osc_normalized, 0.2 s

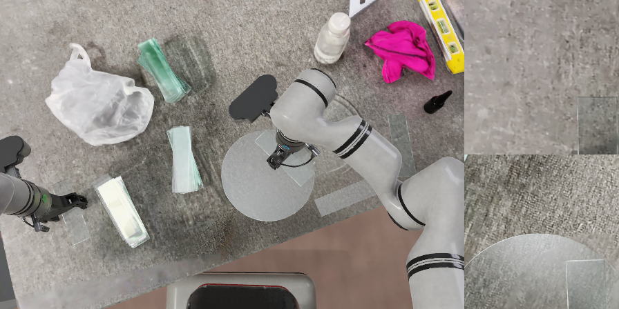R 359 -89 21, 0 0 -100, 70 -71 0, 38. L 242 362 16, 0 0 -100, 43 -90 0, 54. Camera 157 -1 880, 23 2 -97, 1 -100 -2

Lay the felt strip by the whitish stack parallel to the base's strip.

[0.000, -0.002, -0.002, 0.000, 0.000, 0.000, 0.12, 0.002, 0.001, 0.004, 0.001, -0.006, 0.002, -0.76]
